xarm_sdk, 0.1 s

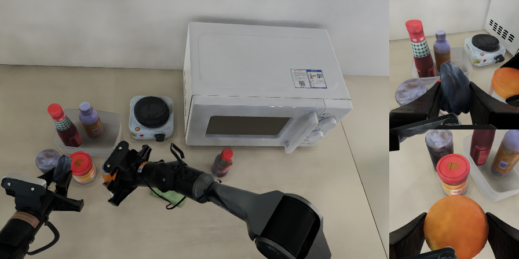R 281 111 132, 30 62 -72, 88 -46 -4, 68. L 258 228 185, 87 -23 -43, -26 -97 0, 28. Camera 0 -4 881, 48 -11 -87, -5 -99 10
right.set_servo_cartesian([280.8, 110.8, 131.9, -176.8, -43.6, 60.1])
right.set_gripper_position(582)
left.set_servo_cartesian([258.4, 227.7, 185.2, -179.4, -64.5, -15.6])
left.set_gripper_position(243)

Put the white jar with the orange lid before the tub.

right.set_servo_cartesian([302.5, 129.9, 144.5, -178.4, -44.8, 55.8])
right.set_gripper_position(239)
left.set_servo_cartesian([261.0, 229.1, 189.2, -180.4, -64.7, -14.1])
left.set_gripper_position(0)
